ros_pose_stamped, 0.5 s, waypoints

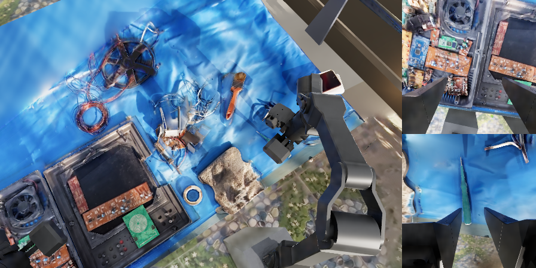R 282 -418 52, 4 0 -100, 30 -95 1, 33. L 296 262 155, 23 2 -97, 27 -96 4, 86. Camera 181 -87 777, 30 -15 -94, -45 -89 0
right_pose: {position: {x: 0.2821, y: -0.4178, z: 0.0524}, orientation: {x: 0.988, y: 0.153, z: 0.021, w: 0.002}}
right_gripper: {position: 0.0335}
left_pose: {position: {x: 0.2958, y: 0.2621, z: 0.1550}, orientation: {x: 0.983, y: 0.140, z: 0.116, w: 0.004}}
left_gripper: {position: 0.0860}

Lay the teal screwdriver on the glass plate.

right_pose: {position: {x: 0.2764, y: -0.4086, z: 0.0505}, orientation: {x: 0.981, y: 0.195, z: 0.023, w: -0.003}}
right_gripper: {position: 0.0338}
left_pose: {position: {x: 0.2957, y: 0.2619, z: 0.1550}, orientation: {x: 0.983, y: 0.140, z: 0.115, w: 0.004}}
left_gripper: {position: 0.0857}
